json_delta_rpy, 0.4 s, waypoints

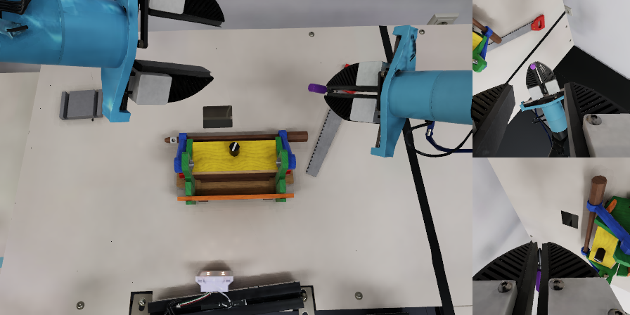R 364 -190 184, 48 55 -68, -86 15 -49, 4. L 345 -7 318, 32 -74 -58, 65 -28 71, 48. Camera 105 -31 619, 34 -1 -94, -3 -100 0

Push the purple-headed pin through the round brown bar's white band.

{"right": {"position": {"x": 6.3, "y": 39.8, "z": 50.0}, "rotation": {"roll": 6.8, "pitch": -8.1, "yaw": 1.4}, "grip": 0.00}, "left": {"position": {"x": 2.5, "y": -44.1, "z": 0.0}, "rotation": {"roll": -4.8, "pitch": 8.2, "yaw": 0.0}, "grip": 0.49}}
